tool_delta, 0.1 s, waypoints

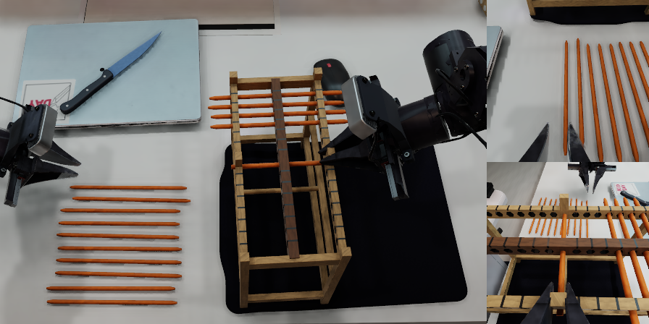R 116 629 367, -86 51 -6, -7 1 100, 12. L -267 771 426, 81 58 1, 2 -1 -100, 18. Camera 830, 0 87 49, 100 -1 0

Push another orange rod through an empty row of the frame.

R500500500499501501488 L465503503497499501501
